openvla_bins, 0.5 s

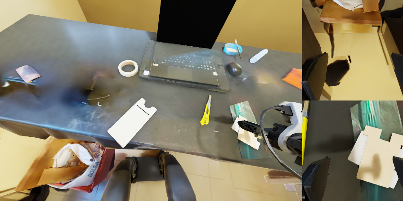R 343 88 319, 9 -9 99, 96 27 -7, 78. L -474 211 251, -38 37 85, -16 88 -45, 78. Camera 381, 5 -45 -89

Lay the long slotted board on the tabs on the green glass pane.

95 121 130 116 96 67 254 128 128 128 128 128 128 255
